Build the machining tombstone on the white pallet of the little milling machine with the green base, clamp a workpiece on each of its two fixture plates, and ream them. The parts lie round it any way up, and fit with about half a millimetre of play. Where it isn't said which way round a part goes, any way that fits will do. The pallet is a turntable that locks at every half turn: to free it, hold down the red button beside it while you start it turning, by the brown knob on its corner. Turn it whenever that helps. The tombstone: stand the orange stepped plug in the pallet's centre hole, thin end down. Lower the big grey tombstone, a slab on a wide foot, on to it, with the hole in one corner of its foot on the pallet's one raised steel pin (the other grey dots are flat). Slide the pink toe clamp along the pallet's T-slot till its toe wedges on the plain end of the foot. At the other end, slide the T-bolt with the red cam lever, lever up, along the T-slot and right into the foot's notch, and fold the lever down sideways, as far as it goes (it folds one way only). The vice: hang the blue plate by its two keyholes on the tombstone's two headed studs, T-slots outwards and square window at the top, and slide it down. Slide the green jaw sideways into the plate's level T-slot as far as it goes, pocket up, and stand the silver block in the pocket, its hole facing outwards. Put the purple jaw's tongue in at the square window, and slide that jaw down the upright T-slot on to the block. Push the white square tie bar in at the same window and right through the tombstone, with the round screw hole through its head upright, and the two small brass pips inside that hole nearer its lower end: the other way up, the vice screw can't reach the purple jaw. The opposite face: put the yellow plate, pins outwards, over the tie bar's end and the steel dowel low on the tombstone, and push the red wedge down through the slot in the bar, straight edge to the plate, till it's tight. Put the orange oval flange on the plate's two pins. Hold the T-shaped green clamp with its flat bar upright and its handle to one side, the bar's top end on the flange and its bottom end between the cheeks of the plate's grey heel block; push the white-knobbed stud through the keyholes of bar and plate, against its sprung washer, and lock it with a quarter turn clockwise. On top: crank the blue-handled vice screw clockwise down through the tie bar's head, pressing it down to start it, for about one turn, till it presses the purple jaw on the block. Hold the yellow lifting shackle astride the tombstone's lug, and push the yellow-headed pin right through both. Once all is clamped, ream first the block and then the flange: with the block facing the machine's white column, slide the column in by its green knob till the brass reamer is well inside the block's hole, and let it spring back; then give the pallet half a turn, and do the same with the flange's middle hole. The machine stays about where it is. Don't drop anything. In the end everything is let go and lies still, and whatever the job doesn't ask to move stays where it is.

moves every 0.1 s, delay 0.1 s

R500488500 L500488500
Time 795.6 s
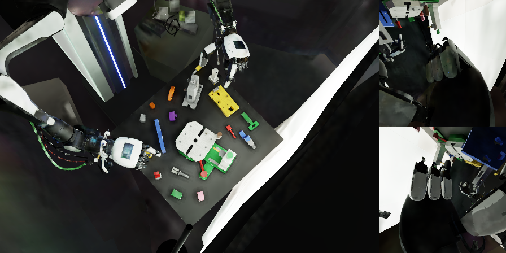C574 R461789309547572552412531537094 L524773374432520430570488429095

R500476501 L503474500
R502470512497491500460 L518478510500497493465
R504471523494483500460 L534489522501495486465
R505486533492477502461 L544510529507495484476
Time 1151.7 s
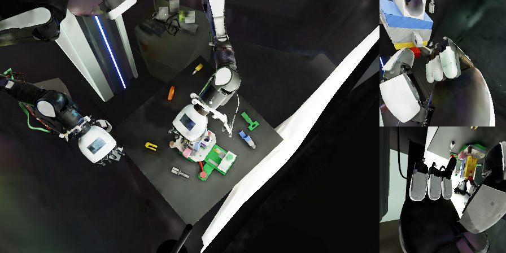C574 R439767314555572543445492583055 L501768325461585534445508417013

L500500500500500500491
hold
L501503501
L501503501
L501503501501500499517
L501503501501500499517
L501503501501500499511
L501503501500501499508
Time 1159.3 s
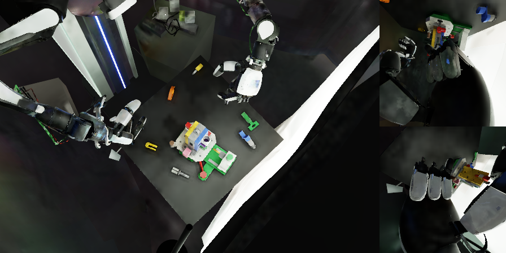C574 R458777342591503541493403523075 L529770365403518481525549417054

R508510517525516509500 L529515538512474511500
R507510517525516509500 L530515541513475509500
R507509517525515509500 L531515542513475507500
R507509517525516510500 L527512537511481503500
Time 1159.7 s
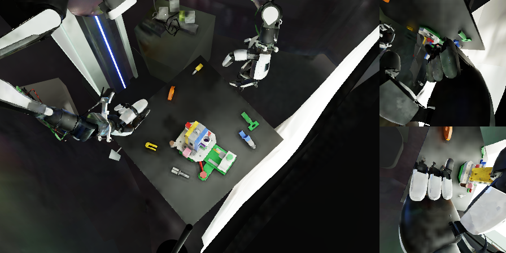C574 R462779347598502521504400492075 L538775377412509454540566436054

R508509517524516510500 L523509532508487500500
R507509519524515510500 L513504518504494499500
R507509520525514509500 L504502507
R506509521526514510500
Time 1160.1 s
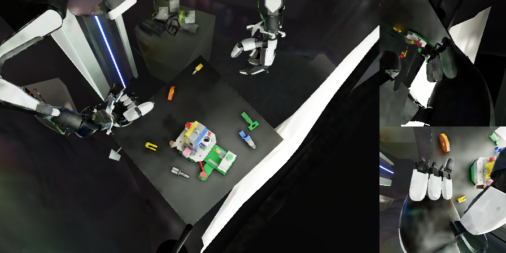C574 R466781351599510499509409459075 L546778387420514442549571450054

R507509520526515510500
R507508521525515510500
R507509521525515510500
R507508521526514510500
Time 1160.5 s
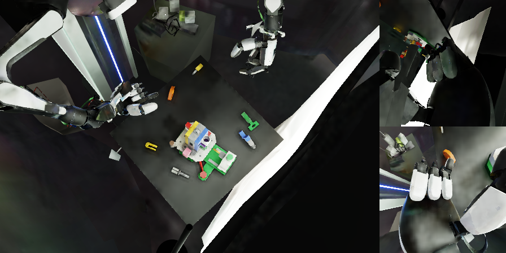C574 R469784357595526482505430429075 L546778387420514442549572450054

R507509521527514510500
R508509522526513510500
R508510522526513511500
R509510522526513510500
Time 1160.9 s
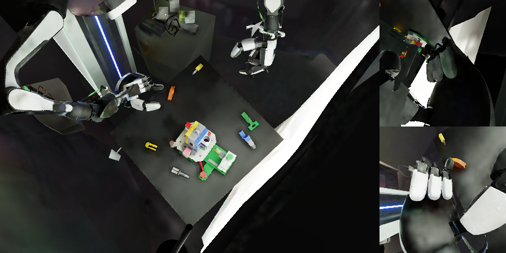C574 R474787363584548474493463407075 L546778387420514442549571450054

R510511522526513510500
R511515521525512511500
R511517521523511510500
R511522515514507506500
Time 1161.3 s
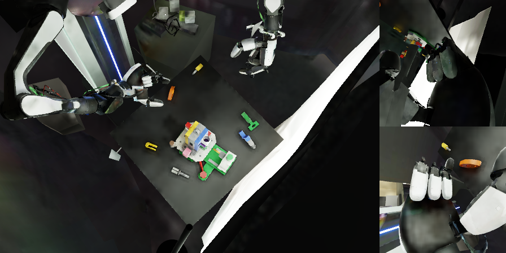C574 R477791368572565478479490403075 L546778387420514442549571450054

R510526510508503504500
R506520504503501502500
R502509503
R500503503
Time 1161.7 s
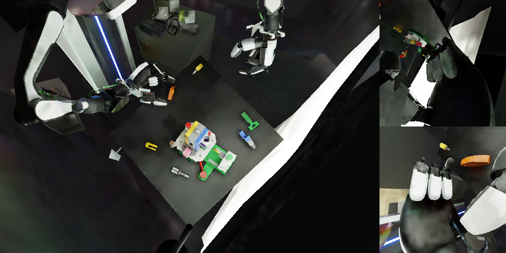C574 R480798371568571481475498403075 L546778387420514442549571450054

hold
hold
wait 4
R502506500
R503511500
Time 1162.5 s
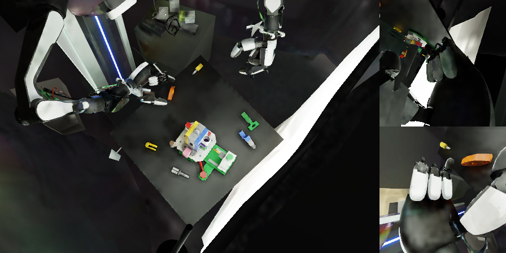C574 R481799371569570481475499403075 L546778387420514442549571450055

R504513500501500501500
R502508501
R502506501
R502506501
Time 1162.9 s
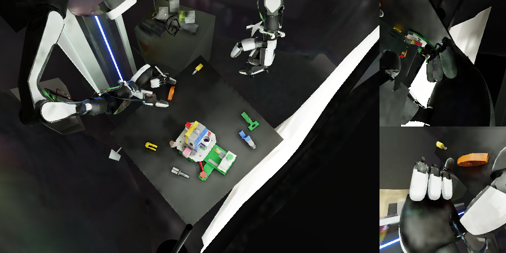C574 R482802371568571481474499403075 L546778387420514442549571450055

R503508501
R503508501
R502508501
R501506501
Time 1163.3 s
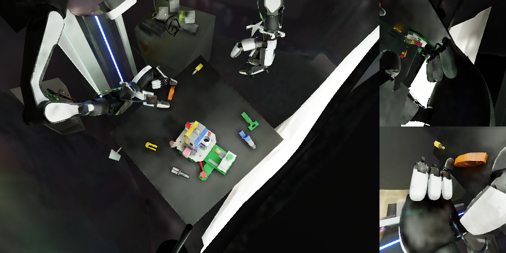C574 R483806371568571482474499403075 L546778387420514442549571450055

R501503501501499500460
R501501501501499500460
R500500501500500500460
R500499500500500500460
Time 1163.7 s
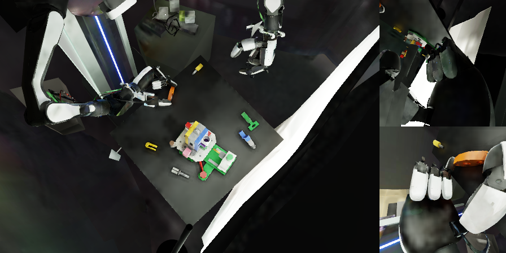C574 R483806371568571483475500403056 L546778387420514442549571450055

R500499501500500500460
R500500500500500500460
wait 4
R500488500
R500476500
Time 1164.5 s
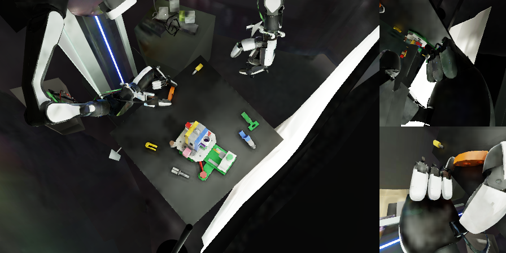C574 R483806371567572482475500403056 L546778387420514442549571450055

R504464487499503498490
R507457474499506496490
R507468463498509498490
R507481458498510501490
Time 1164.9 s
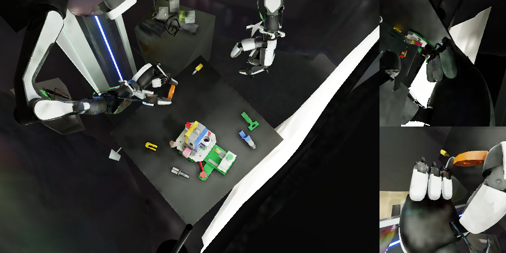C574 R484793365568570479469501405056 L546778387420514442549571450055

R506488458499511502490
R505491469498508501490
R505491470499508501490
R506491466500510502490
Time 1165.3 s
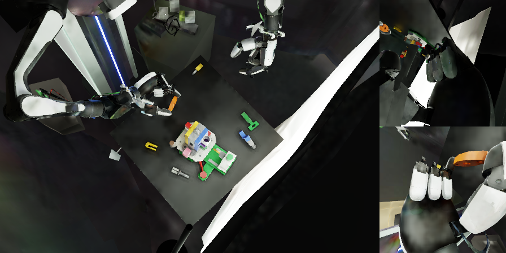C574 R486790354563573472459500409056 L546778387420514442549571450055

R508490460500512501490
R506492468499509501490
R509494473499507500490
R512494475499506499490
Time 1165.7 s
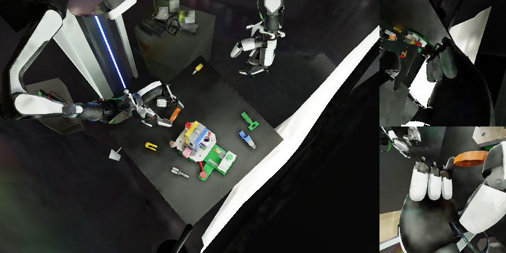C574 R488788342557574465448500415056 L546778387420514442549571450055

R513493476499506498490
R511495479499505498490
R509496486500503499490
R509498491
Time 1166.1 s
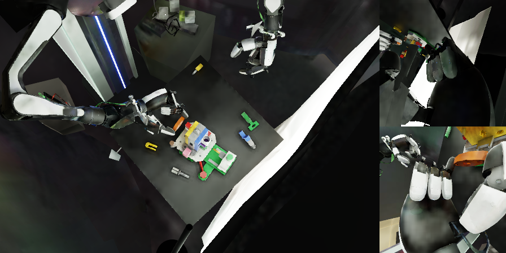C574 R492786334555573460442500419056 L546778387420514442549571450055

R509498493499501499490
R509499494
R508500495
R508499495
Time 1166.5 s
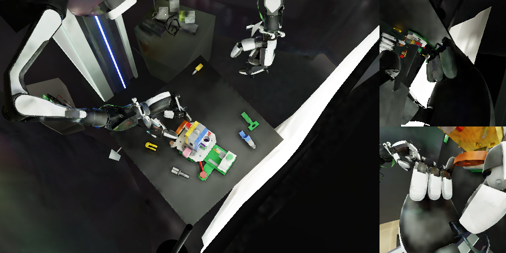C574 R495786331555573459441500420056 L546778387420514442549571450055

R508499495
R508499495500501499490
R505499497
R503499500
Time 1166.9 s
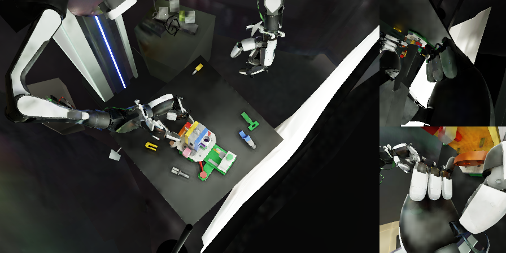C574 R497786329555573459440500420056 L546778387420514442549571450055

hold
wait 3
R503499499
R504498499499499499490
R503499499
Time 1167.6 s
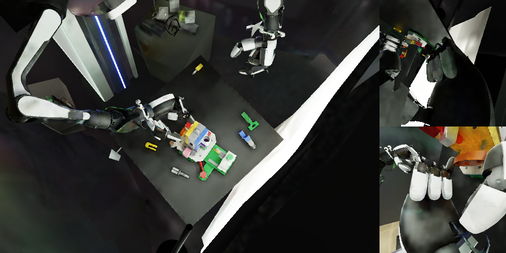C574 R498785329556572459440500420056 L546778387420514442549571450055

hold
hold
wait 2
R501500500
R502499501
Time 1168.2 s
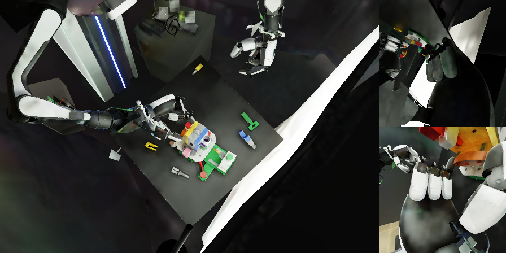C574 R498786328556572459440500420056 L546778387420514442549571450055

R501499501
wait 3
R501501499
R502502497
R503501498
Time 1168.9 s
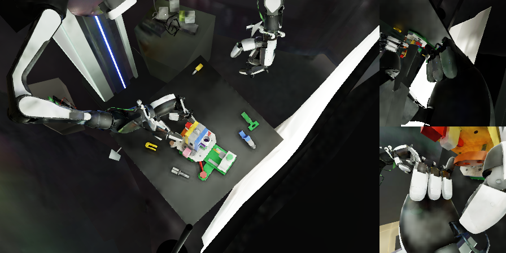C574 R499785329556572459441500420056 L546778387420514442549571450055

R504500499
R505500498
R506500497
R506500497
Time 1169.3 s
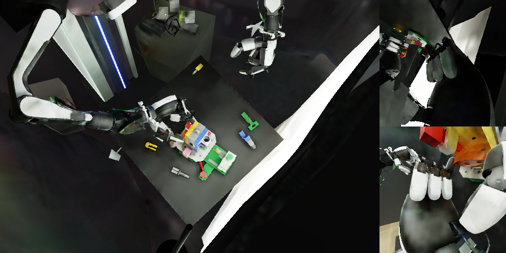C574 R500785327556572459441500420056 L546778387420514442549571450055

R506500497
R504500498
R500500500
hold
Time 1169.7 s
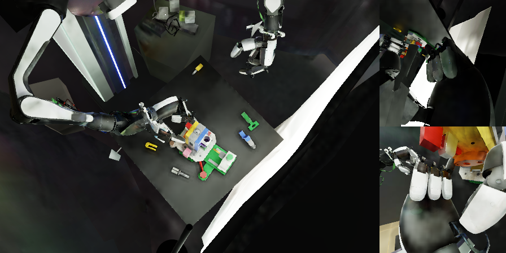C574 R501785327556572459441500419056 L546778387420514442549571450055

R499500500
hold
R500500500500500500530
R500500499500500500530
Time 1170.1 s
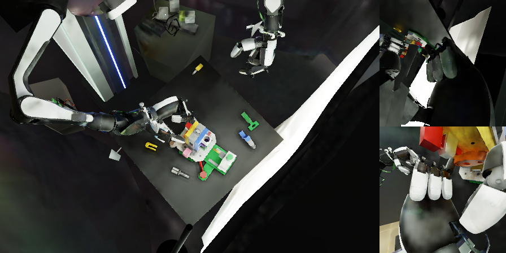C574 R501785327556572459441500419056 L546778387420514442549571450055

R500500500500500500523
R500500500500500500514
R500500500500500500509
R500500500500500500506
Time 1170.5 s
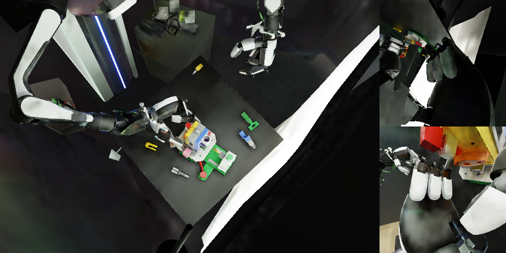C574 R501785327556572459441500419074 L546778387420514442549571450055

R500500500500500500505
hold
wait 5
R493492505 L501503493498504497481
R486483509 L502506487496509493481
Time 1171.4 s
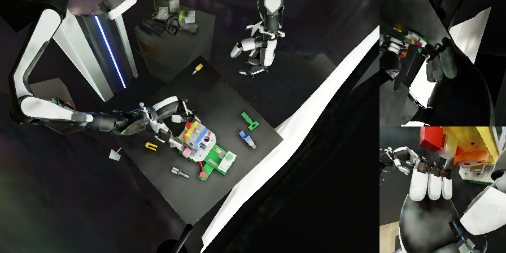C574 R501785327556572459441500419077 L546778387419514443549571449054

R477479505506497501462 L502507483495513490488
R472478498512494501462 L501506482494515489495
R471486478514495505474 L501505483492517487500
R472496462516496509488 L501505483491519485500
